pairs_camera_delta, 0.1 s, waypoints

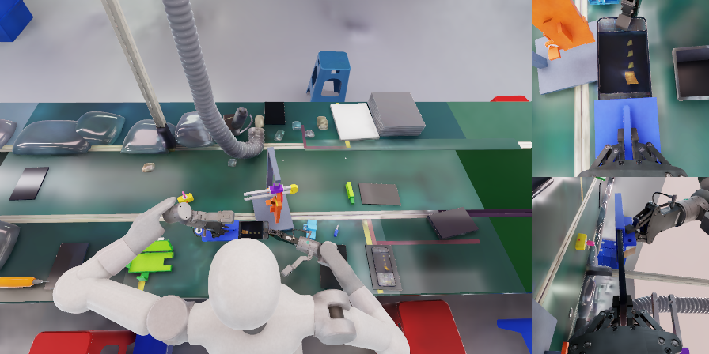R 2 221 1149, -93 -31 17, -4 -40 -92, 7. L -163 211 1136, 54 35 76, 1 91 -42, 8. Camera 1244, 2 -55 -84

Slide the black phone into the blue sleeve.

R: position x=-44 y=+1 z=+0 rotation rx=-0.2 ry=-0.2 rz=-0.1 grip=-7 | L: position x=+0 y=+0 z=-1 rotation rx=-0.2 ry=-0.2 rz=+0.1 grip=-8
